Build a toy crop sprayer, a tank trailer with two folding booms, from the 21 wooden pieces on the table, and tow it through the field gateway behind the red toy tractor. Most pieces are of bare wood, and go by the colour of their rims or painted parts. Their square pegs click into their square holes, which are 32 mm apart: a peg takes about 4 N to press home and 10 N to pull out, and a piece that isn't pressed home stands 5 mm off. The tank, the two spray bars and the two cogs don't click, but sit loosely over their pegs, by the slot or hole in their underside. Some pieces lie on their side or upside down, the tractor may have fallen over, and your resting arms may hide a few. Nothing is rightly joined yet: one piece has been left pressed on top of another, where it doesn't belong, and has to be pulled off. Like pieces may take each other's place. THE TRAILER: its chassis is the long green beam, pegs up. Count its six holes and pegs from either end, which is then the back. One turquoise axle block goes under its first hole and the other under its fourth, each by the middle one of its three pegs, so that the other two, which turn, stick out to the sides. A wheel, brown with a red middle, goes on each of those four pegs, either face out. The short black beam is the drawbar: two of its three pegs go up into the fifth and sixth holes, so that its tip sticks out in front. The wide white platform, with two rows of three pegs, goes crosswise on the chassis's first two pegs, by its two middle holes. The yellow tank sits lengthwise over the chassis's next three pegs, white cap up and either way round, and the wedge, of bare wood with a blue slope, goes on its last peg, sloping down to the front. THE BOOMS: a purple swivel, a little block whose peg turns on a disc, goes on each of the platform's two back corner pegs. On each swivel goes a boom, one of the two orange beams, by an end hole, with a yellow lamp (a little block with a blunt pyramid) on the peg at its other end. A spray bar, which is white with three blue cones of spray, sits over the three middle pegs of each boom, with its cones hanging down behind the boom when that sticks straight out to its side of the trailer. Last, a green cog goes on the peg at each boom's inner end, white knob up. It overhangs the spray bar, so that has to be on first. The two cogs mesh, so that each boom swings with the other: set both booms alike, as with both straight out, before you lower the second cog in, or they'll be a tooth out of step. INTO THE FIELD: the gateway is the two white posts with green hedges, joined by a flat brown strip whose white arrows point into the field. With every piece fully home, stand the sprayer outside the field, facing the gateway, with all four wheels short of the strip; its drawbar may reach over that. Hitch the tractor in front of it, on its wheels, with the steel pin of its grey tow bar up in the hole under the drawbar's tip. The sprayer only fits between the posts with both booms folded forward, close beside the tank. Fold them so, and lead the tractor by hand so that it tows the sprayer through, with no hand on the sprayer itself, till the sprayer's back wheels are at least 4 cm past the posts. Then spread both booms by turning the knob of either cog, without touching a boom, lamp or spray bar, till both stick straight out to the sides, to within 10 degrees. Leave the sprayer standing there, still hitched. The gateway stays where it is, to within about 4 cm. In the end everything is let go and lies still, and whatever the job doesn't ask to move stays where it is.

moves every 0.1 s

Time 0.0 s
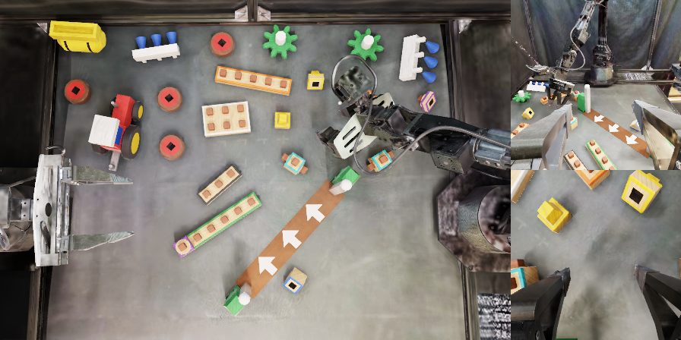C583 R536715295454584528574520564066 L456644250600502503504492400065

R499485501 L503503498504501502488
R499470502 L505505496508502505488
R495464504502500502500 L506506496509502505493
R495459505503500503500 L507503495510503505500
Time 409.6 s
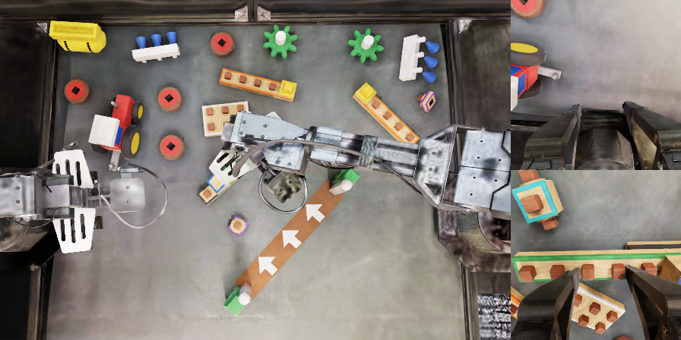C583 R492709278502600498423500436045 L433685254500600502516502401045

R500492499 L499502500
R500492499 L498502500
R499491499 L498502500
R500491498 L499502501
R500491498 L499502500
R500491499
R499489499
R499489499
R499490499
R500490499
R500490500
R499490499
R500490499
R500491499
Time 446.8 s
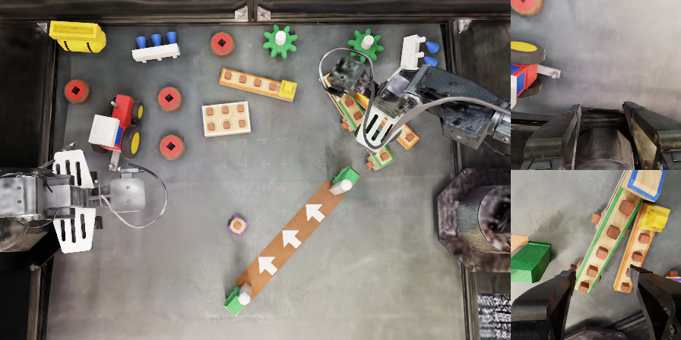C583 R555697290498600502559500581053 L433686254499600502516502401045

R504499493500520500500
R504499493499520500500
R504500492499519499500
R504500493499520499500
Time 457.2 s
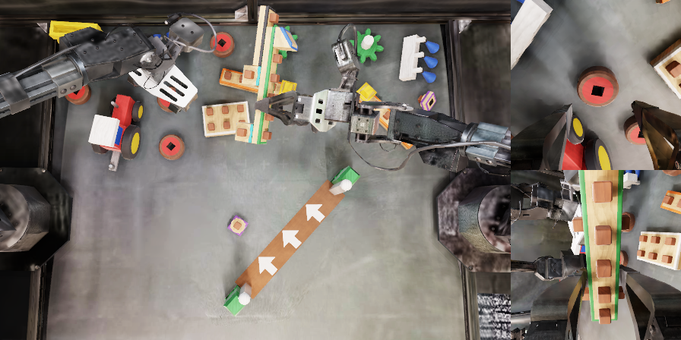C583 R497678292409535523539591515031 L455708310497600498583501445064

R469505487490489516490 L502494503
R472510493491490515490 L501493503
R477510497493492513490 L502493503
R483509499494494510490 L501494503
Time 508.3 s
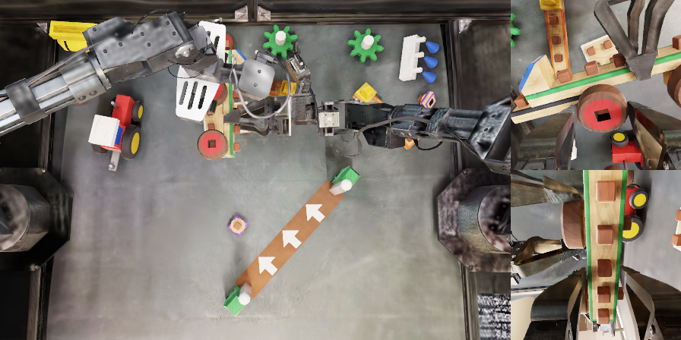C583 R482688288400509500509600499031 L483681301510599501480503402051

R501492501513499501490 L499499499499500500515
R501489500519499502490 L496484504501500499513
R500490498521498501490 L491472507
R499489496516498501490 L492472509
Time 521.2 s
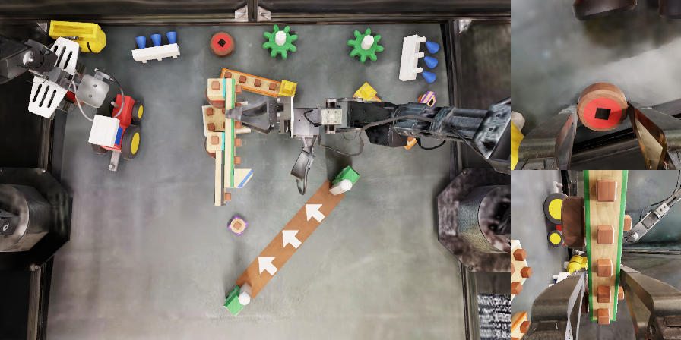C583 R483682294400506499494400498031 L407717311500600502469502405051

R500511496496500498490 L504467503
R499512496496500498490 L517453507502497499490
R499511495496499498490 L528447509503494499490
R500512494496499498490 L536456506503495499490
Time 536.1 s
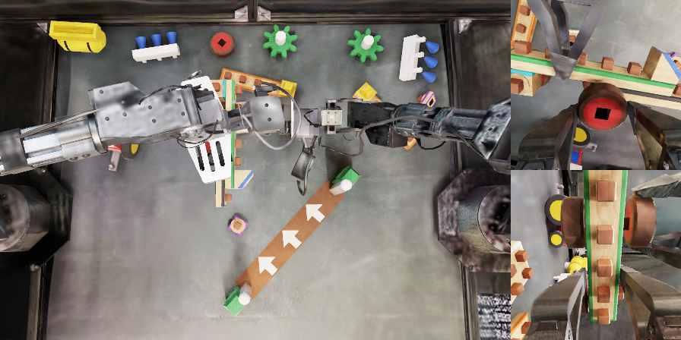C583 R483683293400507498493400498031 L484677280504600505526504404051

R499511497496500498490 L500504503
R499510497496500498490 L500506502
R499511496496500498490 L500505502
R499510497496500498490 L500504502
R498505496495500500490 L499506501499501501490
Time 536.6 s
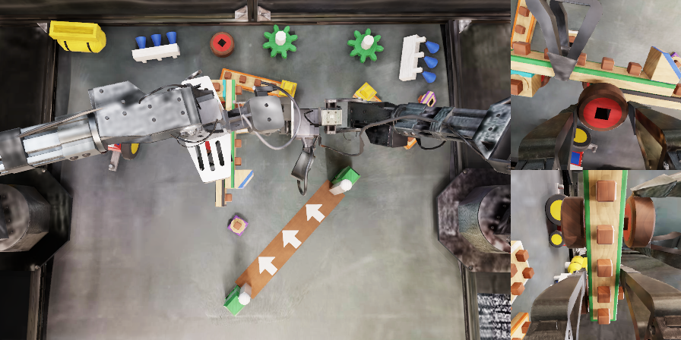C583 R483683294400507499493400498031 L484678280505600505525503403051

R497500499495501502490 L499510501
R497497500494501503490 L498514500498500502490
R496492501493502505490 L498516500498499503490
R496494500493501504490 L498514499498500503490
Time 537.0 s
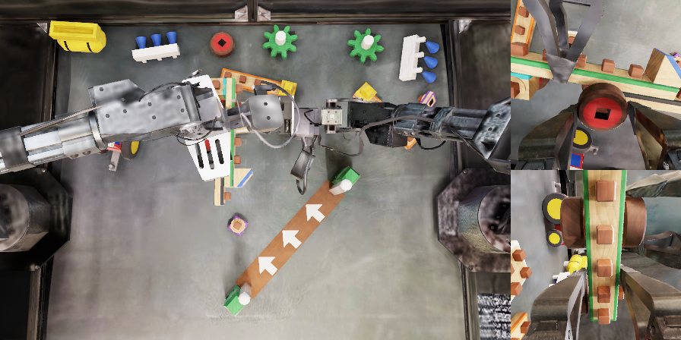C583 R483682294400505500495400500031 L484679281505600504525503403051

R497496499494501503490 L499513498499500503490
R497495499494501503490 L498513497498500503490
R497495499494501503490 L498513497499500504490
R497494499494500504490 L498513498499500503490
R497499498495500502490 L499510498
R497501497496500501490 L500507499
R498504496496499500490 L500506499500500502490
R499507496497499499490 L500504500
R499510496498499498490 L502501499500501500490
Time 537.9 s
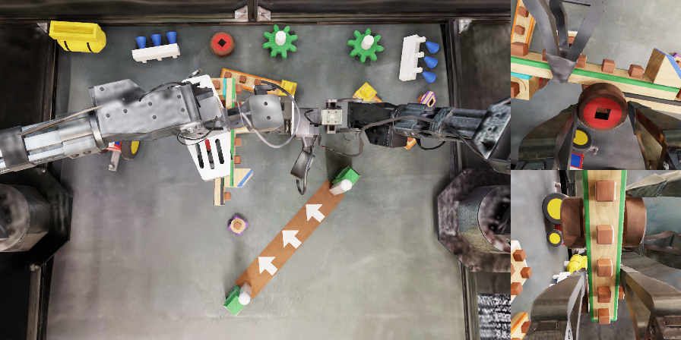C583 R483682294400505500495400500031 L484679281505600504525503403051

R499512493498498497490 L502500500
R498511493498498497490
R499511495498499497490 L502499501
R499511496497499497490 L502499501
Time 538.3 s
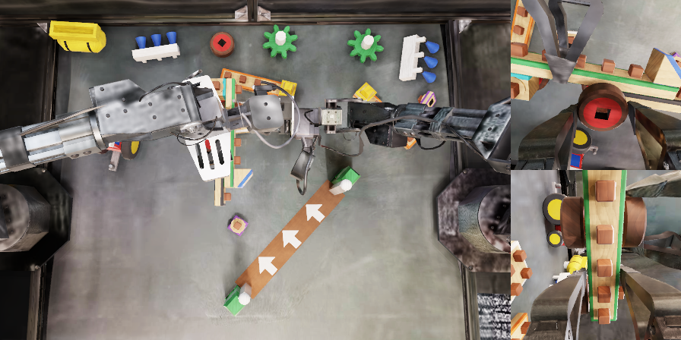C583 R483682294400506499494400500031 L484679280505600504525503403051

R499512495498499497490 L502499501
R499510495498499498490 L503499501
R499512495498499497490 L502499501
R499511495498499497490 L502499501
R499512494498499497490 L502498502
R499511495498499498490 L502499501
R498511494498499497490 L502499501
R499511495498499497490 L502500502
R499512496497499497490 L502499501
R499512495498499497490 L502499502
R499512495497499497490 L502498502
R499511495497499497490 L502499502
R500512496497499497490 L502499502
R499511495497499498490 L502499501
R499512495498499497490 L502499501
R499512495498499497490 L502498502
R499511494498499498490 L502499502
R499511495498499498490 L502499502
R499511495497499498490 L501499502
R499512495497499497490 L502499501
R498510495498499498490
R499512495497499497490 L502500501
R499512496497499497490 L501499501
R499512496497499497490 L499498499
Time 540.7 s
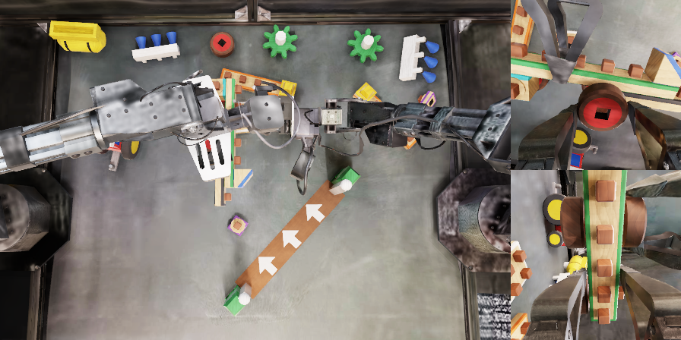C583 R483682294400506499494400500031 L484679280505600504525502403051

R499512495497499497490 L499498500500500500515
R499511496498500497490 L499498500500500500515
R499511495498499498490 L499498500500500500513
R499510496497499498490 L499498500
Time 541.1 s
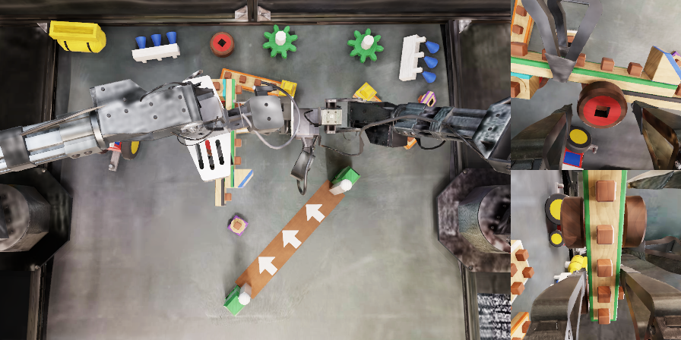C583 R483683294400507499493400499031 L484679280504600504525502403064

R499510496497500498490 L500498500
R499510495497500498490
R499510495496499498490
R500509497497500499490 L500482503501502499500
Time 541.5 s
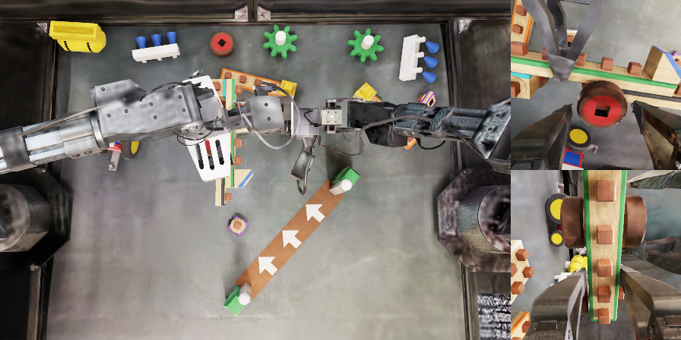C583 R483683294400507499493400498031 L484679280504600504525502403064

R500509496496500499490 L501465507501504498500
R499509495496499499490 L503471513502510499500
R499508496497499498490 L504485517501516501500
R499509495497499498490 L503497521501519502500
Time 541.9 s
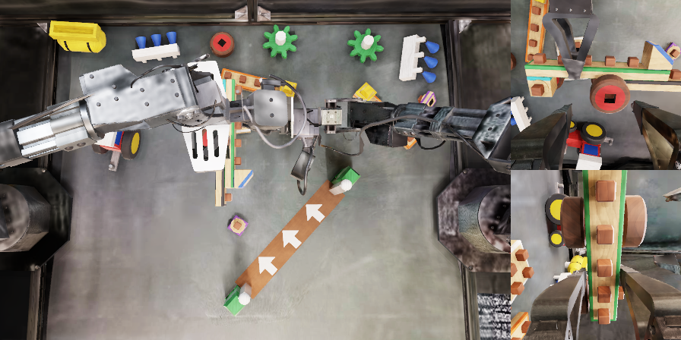C583 R483683294400507499493400498031 L485670283506600505508504400064

R499510495496499498490 L503501523501519503500
R499510495496500498490 L504502522501519502500
R499508496496500499490 L504502521501519502500
R499509496496500499490 L504503521501519502500
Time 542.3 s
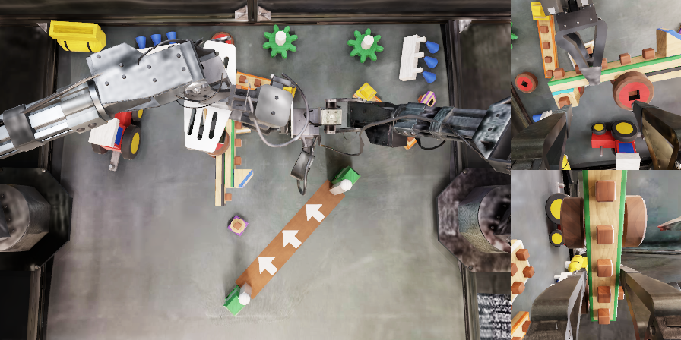C583 R483683294400507499493400498031 L487669289506600505484506401064

R500510496496499498490 L504502522501519502500
R499509496496499499490 L503503522501519503500
R499509495497499499490 L504504521500520502500
R499509495496500499490 L503504521500520502500
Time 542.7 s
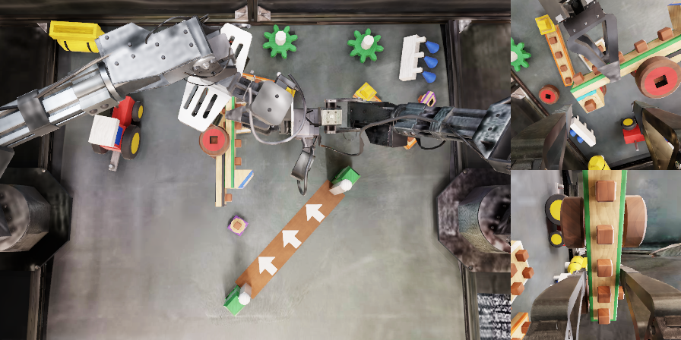C583 R483683294400507499493400498031 L488669295505600506459507409064

R499511496496500498490 L502504521500519502500
R499509495496499498490 L502504521500519502500
R499511496496500498490 L502503521500519502500
R499509496497500499490 L501504521500519502500
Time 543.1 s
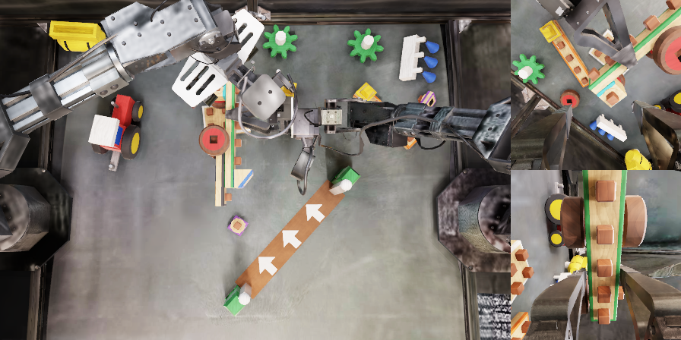C583 R483683294400506499494400498031 L488670302505600505433507426064

R499510495496499498490 L500504522500519502500
R499509495496499498490 L500504521500519502500
R499510495496499498490 L499503521500520501500
R499510495496499498490 L498505520500520502500
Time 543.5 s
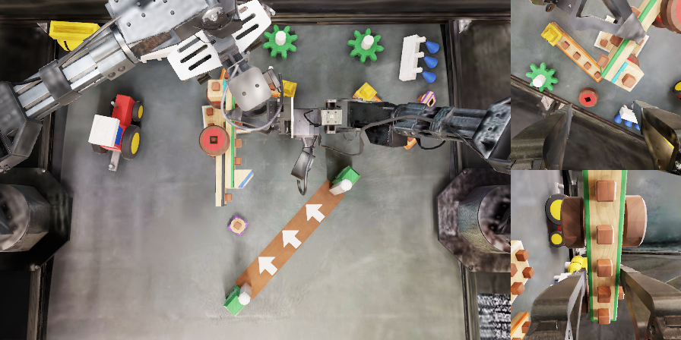C583 R483683294400507499493400498031 L488670308505600505416507447064

R499510495496500498490 L498506521500519502500
R498508494496500499490 L499507518499519502500
R499509495496500499490 L498507520499519502500
R499508496497499499490 L497509520499519502500
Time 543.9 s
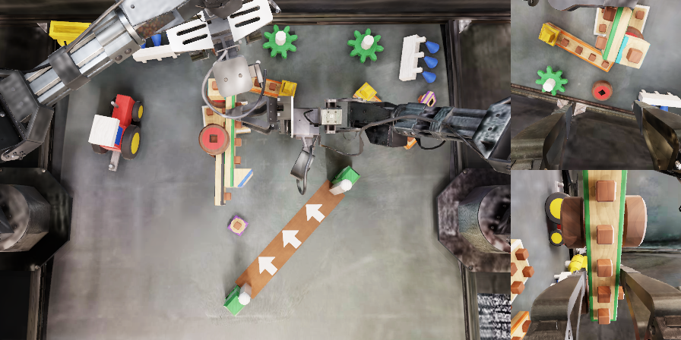C583 R483683294400507499493400499031 L487672315504600505405506471064

R500509496497499498490 L496510521499519501500
R500510495497499498490 L496515520499519501500
R498509494497499499490 L496518519499520502500
R499510495496499498490 L496524518499520502500
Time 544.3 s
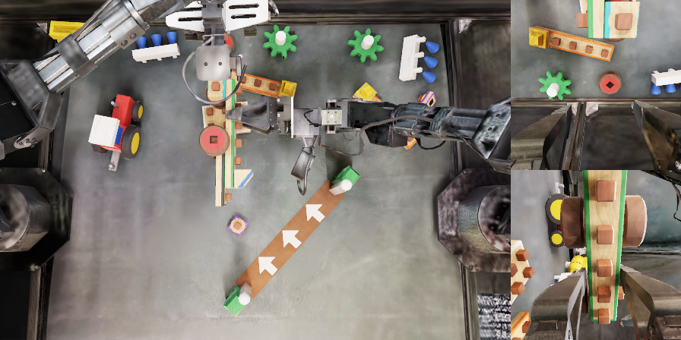C583 R483683294400507499493400498031 L485676321504600503400504497064

R500510495496500498490 L495530519499520502500
R499510496496500498490 L493532518498519502500
R499509496496500499490 L491536518498519502500
R499508497497500499490 L490537517498519502500
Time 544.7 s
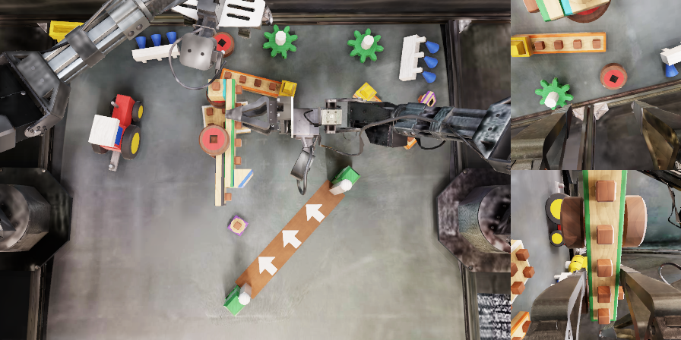C583 R483683294400507499493400499031 L483686328504600503403503524064

R499510495496499498490 L490538517498520502500
R499508495497499499490 L492527509498512502500
R500509496497499499490 L492525508498510502500
R499509494497499499490 L492524506498511502500
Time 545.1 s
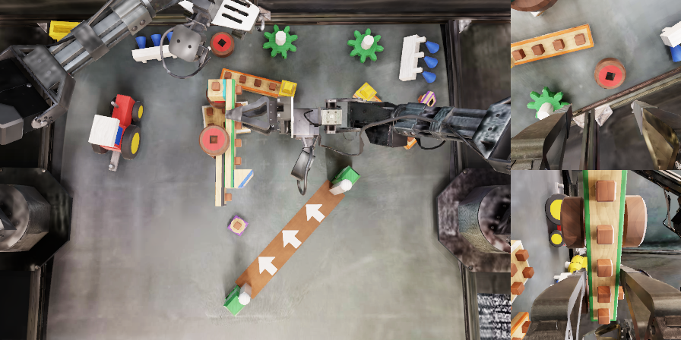C583 R483683294400507499493400499031 L481693332504600503408503540064

R499509495497499499490 L490526507497512503500
R498509495497499498490 L491518505498506502500
R499510496496500498490 L492517503498503502500
R499510495496499498490 L494517500498503502500
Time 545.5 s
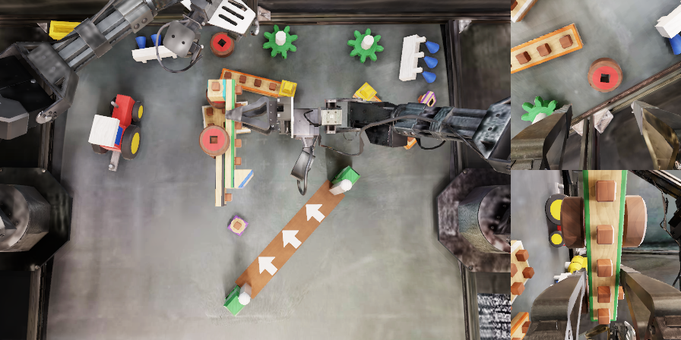C583 R483683294400507499493400498031 L480699335504600502414502550064

R499510496497500498490 L494518499498503502500
R499510496497500498490 L494517500498502501500
R499510496496500498490 L494514500498502501500
R500510496496500498490 L492515501498502502500
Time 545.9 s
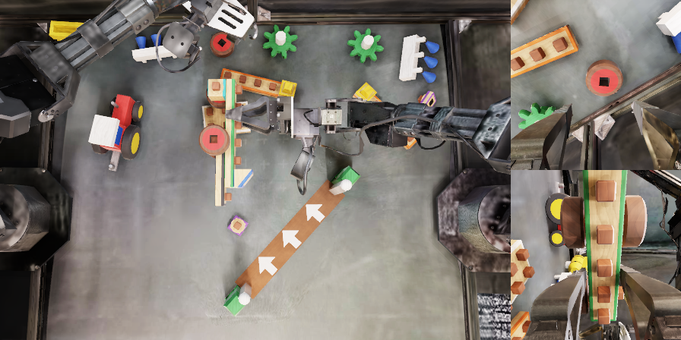C583 R483683294400507499493400499031 L479702336504600502416502554064

R499509496497499499490 L493514500498502502500
R499509496497499499490 L494514499498501502500
R499509496497499499490 L494510499
R499509496497500498490 L494508498
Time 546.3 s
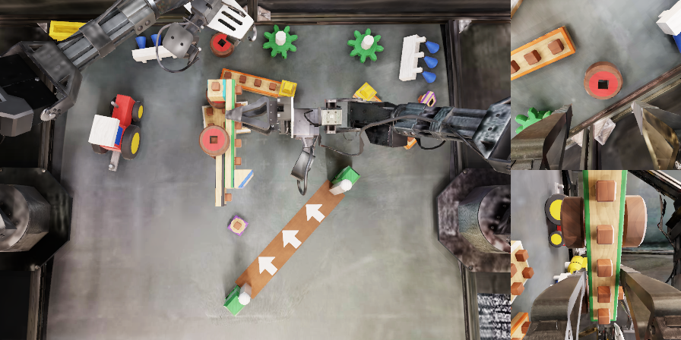C583 R483683294400507499494400499031 L479704336504600502417502555064

R499511495496500498490 L494507499
R498509494497499499490 L494505500
R500510497497500498490 L494506499
R499509495497499498490 L494507498
R499511496496499498490 L493507499
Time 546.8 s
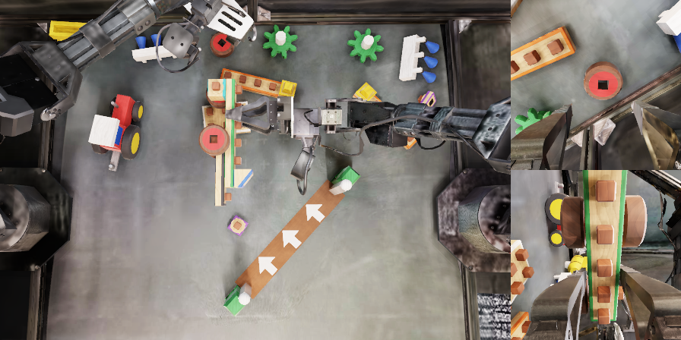C583 R483683294400507499493400499031 L479704336504600501417502555064

R499510495497499498490 L493507498497500502500
R499510495496499498490 L494505500
R499509494497499499490 L493506498
R499508497497500499490 L496503499
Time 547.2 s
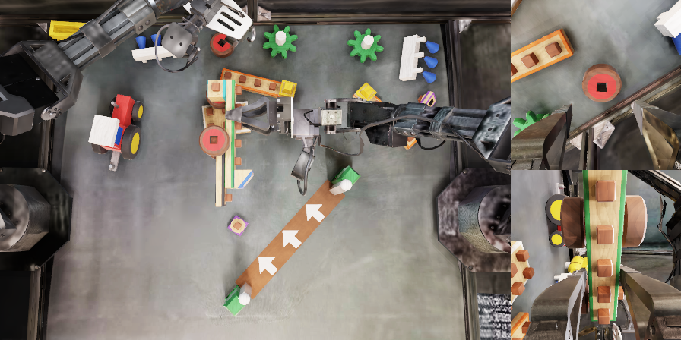C583 R483683294400507499493400498031 L479705336503600501417502556064

R499509496496500499490 L496503498
R499510495496500498490 L496503498
R499508496497499499490 L496504498
R499511496496500498490 L496502499
R500510496497500498490 L496503500
R498508495497499499490 L496504499
R499509496497499498490 L496503499
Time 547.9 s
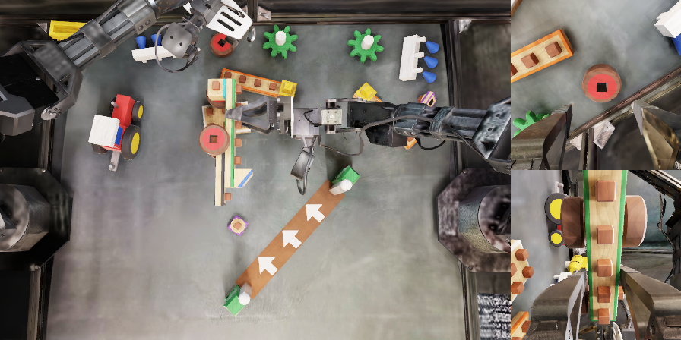C583 R483683294400507499493400499031 L478705336503600501417502556064

R499509496497500498490 L496504499
R499511495496499498490 L496502499
R499509495496499499490 L496504499
R500509496497500499490 L496502499
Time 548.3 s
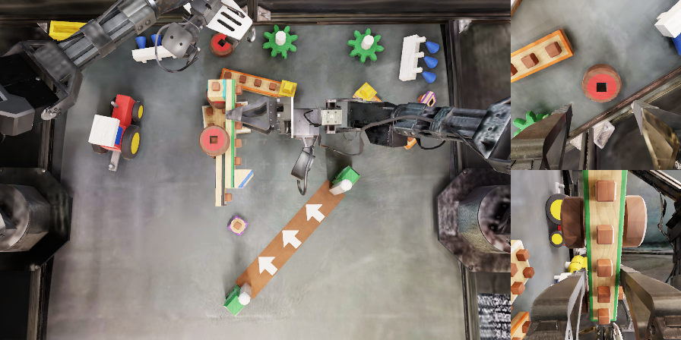C583 R483683294400507499493400498031 L478705336503600501417502556064

R499509496496500498490 L496503498
R499511495496499498490 L496502499
R499510495496499498490 L496504499
R499509495496499499490 L496504499
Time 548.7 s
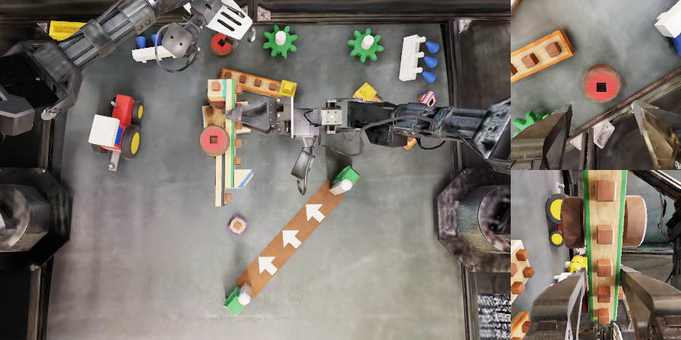C583 R483683294400507499493400498031 L478705336503600501417502556064

R499509495497499499490 L496503498
R499510494496499498490 L496503499
R499511496496500498490 L496503498
R499510496496500498490 L496503498
R499510495496500498490 L495512498499502501500
R499509495496499498490 L494519498499506502500
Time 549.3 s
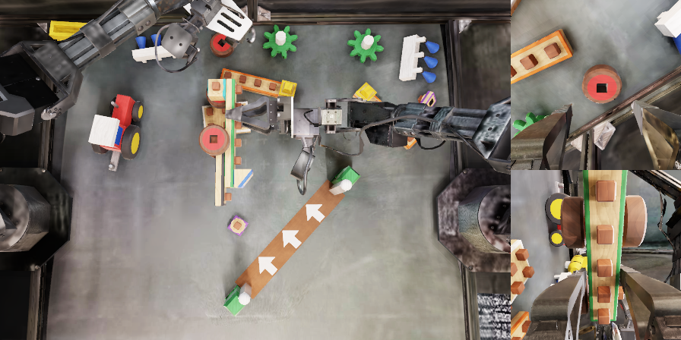C583 R483683294400507499493400498031 L478705336503600501417502556064

R499508496497499499490 L493524497498506502500
R499508495496499499490 L493523497498504502500
R499510495496500498490 L493522497498503502500
R499509496496500499490 L493520497498502502500
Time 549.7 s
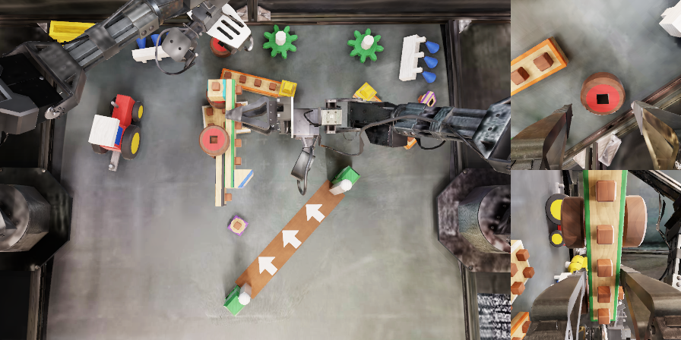C583 R483683294400507499493400499031 L478712336503600501422502562064

R499508496497500499490 L493515497
R499508495497499499490 L493513498
R499510495496499498490 L493514498
R499509495496499499490 L494514497
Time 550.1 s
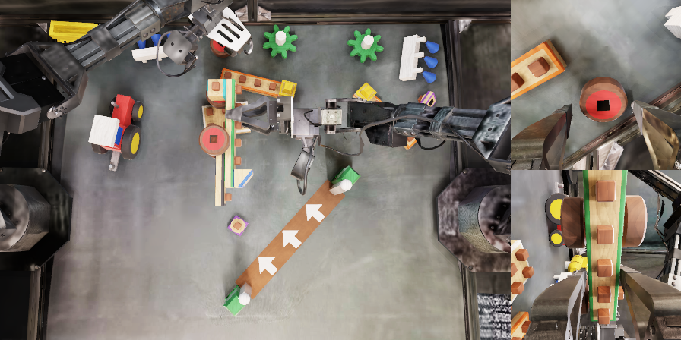C583 R483683294400507499493400498031 L478714336503600501422502563064

R499510495496499498490 L493515499
R499510495496499498490 L493514498
R499509496497500499490 L494511497
R499510495496500498490 L493508497
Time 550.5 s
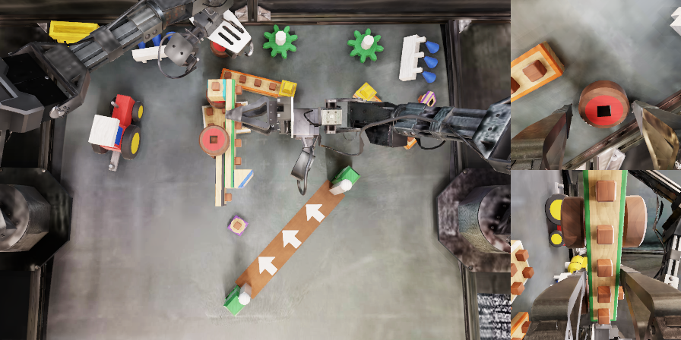C583 R483683294400507499493400498031 L478717336503600501422502563064

R499510495496500498490 L493507497
R499509496497499499490 L493506498
R499510495496499498490 L494506498498499502460
R500509496496499498490 L492507498498499502460
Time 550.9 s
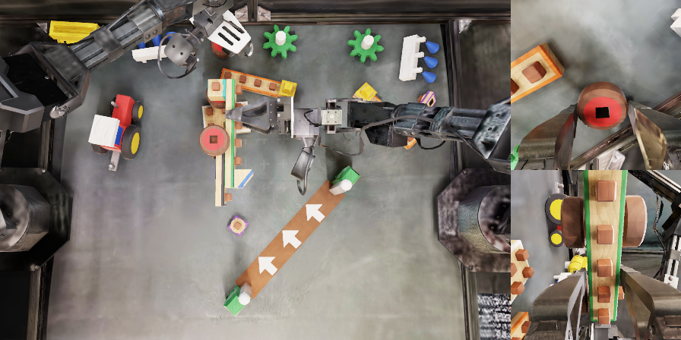C583 R483683294400507499493400498031 L478717336503600500422502563051

R499510496496500498490 L494506497498500502460
R499509496496500498490 L494506498499500502460
R499510495497499498490 L494505498499500501460
R499509496497500499490 L494506498
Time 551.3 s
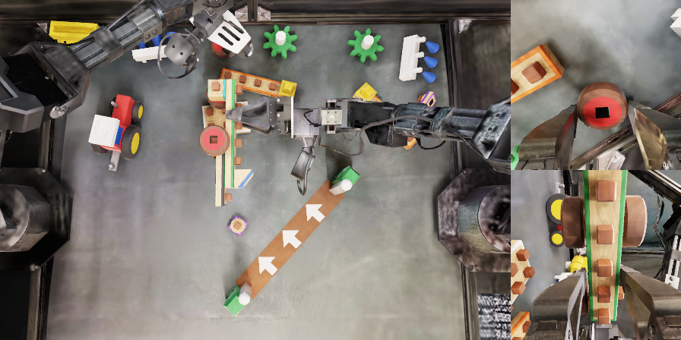C583 R483683294400507499493400498031 L478717336503600500422502563051

R499509495496499499490 L494505497
R499509495496499499490 L494505498
R499509495496499498490 L494506497
R499510494496499498490 L494505497
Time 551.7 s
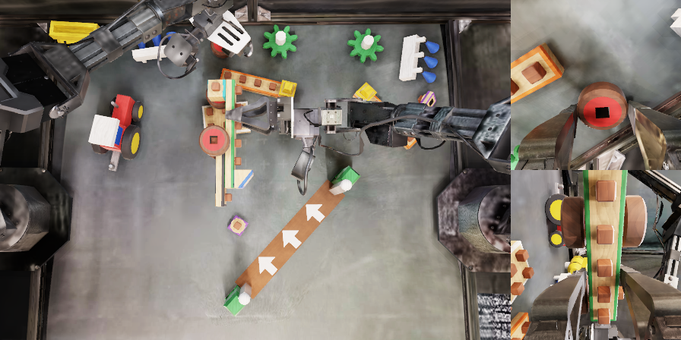C583 R483683294400507499493400498031 L478717336503600501422502563051

R498509495496500498490 L493505498
R499510496496500498490 L493506498
R499509496497500498490 L493506497498499502490
R500509496496500499490 L494504498
R499508496497499499490 L493506498
R499508496497499499490 L494505498
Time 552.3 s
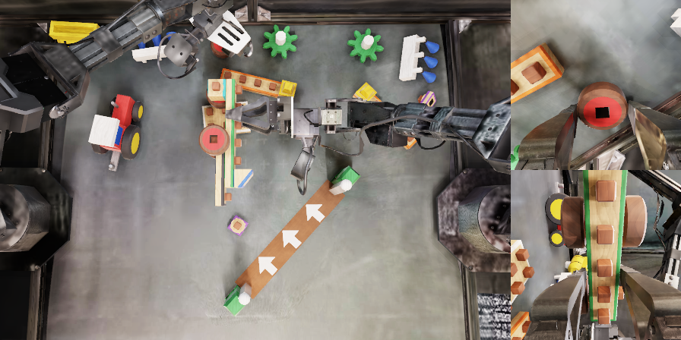C583 R483683294400507499493400499031 L478717336503600501422502563051

R499508496497499499490 L493506497
R499510495497499498490 L495504498
R499509494496499499490 L493505498
R499510496496500498490 L493506499
R499510496496500498490 L494506497
R499509496496500499490 L493505499
R500509496496500499490 L493506498
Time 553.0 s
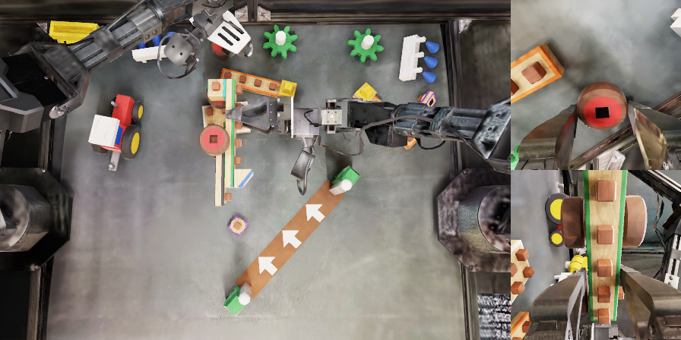C583 R483683294400507499493400499031 L478717336503600501422502563051

R499509495497499499490 L494504498
R499510496497499498490 L493506498
R499510495497499498490 L494505498
R499511495497499498490 L493506499
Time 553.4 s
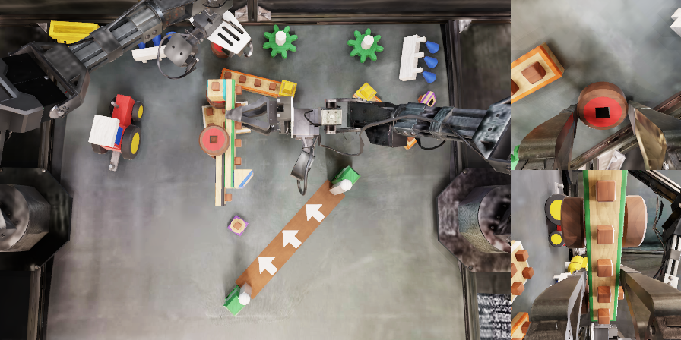C583 R483683294400507499493400499031 L478717336503600501422502563051

R498509494497499498490 L494506498
R499510495497500498490 L493506498
R499509495496500498490 L494505498
R499510496496500498490 L494506497
R500510496497499498490 L493506498
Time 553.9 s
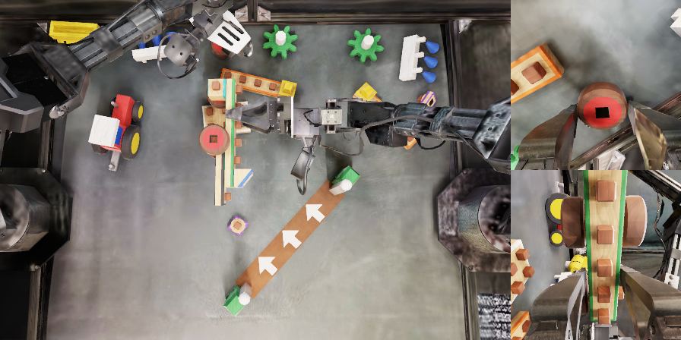C583 R483683294400507499493400499031 L478717336503600501422502563051

R499509495497499499490 L493506498
R499510495496499499490 L492506498498499502490
R498508495496500499490 L493505499
R499510495497499498490 L494506497
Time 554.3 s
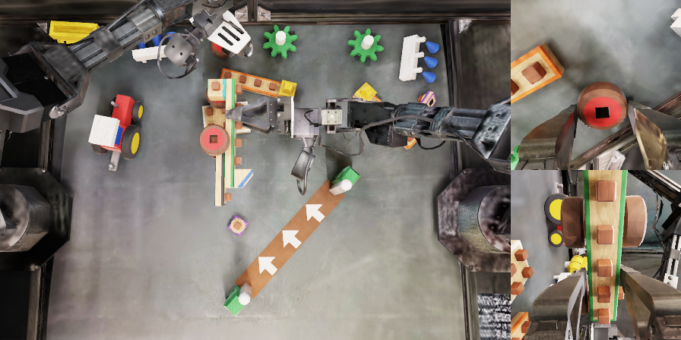C583 R483683294400506499494400499031 L478717336503600501422502563051

R499510496497499498490 L494504498
R499510496497500498490 L493506499
R499510495496500498490 L493505499
R499508495496500499490 L493506498
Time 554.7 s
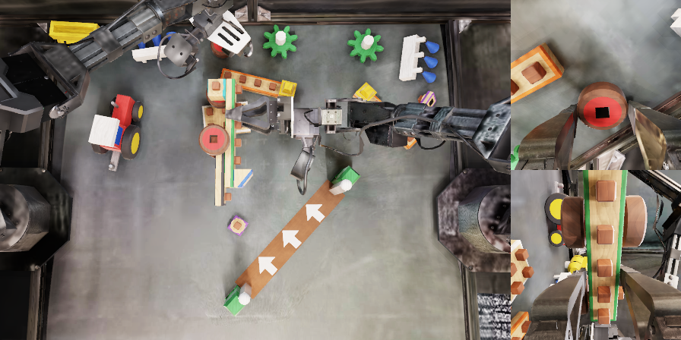C583 R483683294400507499493400499031 L478717336503600501422502563051

R499509496497499499490 L494506497
R499510495497499498490 L494504498
R500510495497499498490 L494505498
R499508496497500499490 L495504498
R499509495497499498490 L494504498
R499510495496499498490 L494505498
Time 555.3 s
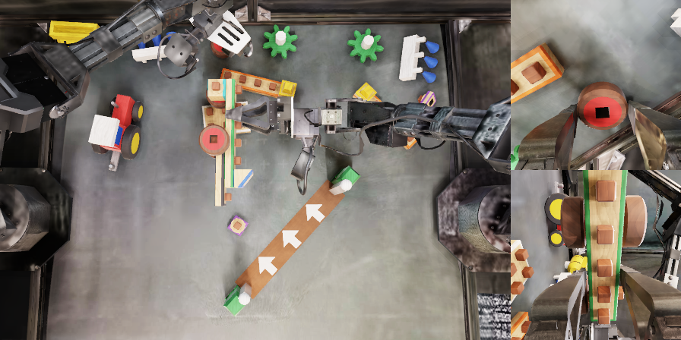C583 R483683294400507499493400498031 L478717336503600501422502563051

R499510495496499498490 L498485497499498500490
R499509495496499499490 L503465497501496498490
R499509496496500499490 L505451490502490497490
R499509496496500499490 L506446480501484497490
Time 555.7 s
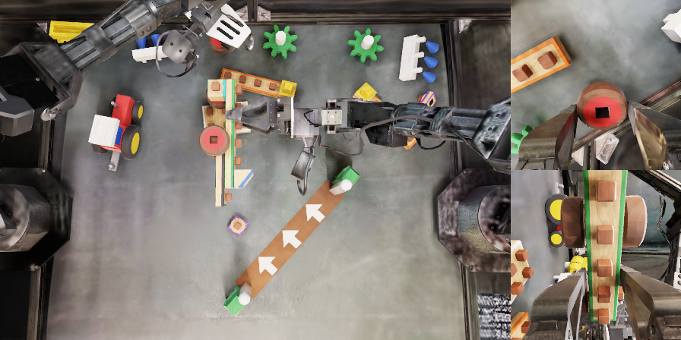C583 R483683294400507499494400498031 L479708335504600502417502556051

R499509495496500499490 L505447473500482497490
R499511495496499498490 L503452470500482497490
R499510495497499498490 L500454470499481497490
R499509495497499498490 L498456469499481497490
